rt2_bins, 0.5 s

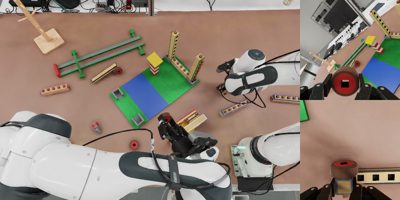R 350 -421 37, 0 0 -100, 46 -89 0, 32. L 85 -40 369, 85 38 -37, 3 -73 -68, 51. Camera -87 15 1036, 35 1 -94, -1 -100 -1

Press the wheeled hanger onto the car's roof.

0 127 128 145 128 128 128 255 128 128 128 128 128 128 221
